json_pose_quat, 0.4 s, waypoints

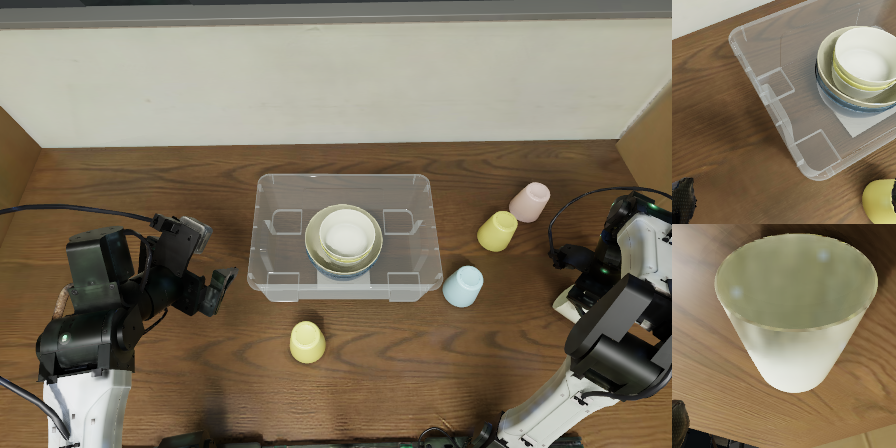R 274 -519 104, -24 -25 -94, 68 -73 2, 91. L 290 214 287, 67 -38 -64, -49 -87 0, 93. Camera 21 20 883, 49 -2 -87, -3 -100 1
{"right": {"position": [0.274, -0.519, 0.104], "rotation": [0.072, 0.917, 0.359, -0.158], "gripper": 0.091}, "left": {"position": [0.290, 0.214, 0.287], "rotation": [0.109, 0.876, -0.230, 0.410], "gripper": 0.093}}

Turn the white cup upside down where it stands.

{"right": {"position": [0.271, -0.519, 0.104], "rotation": [0.000, 0.934, 0.357, -0.002], "gripper": 0.092}, "left": {"rotation": [0.109, 0.876, -0.229, 0.410]}}
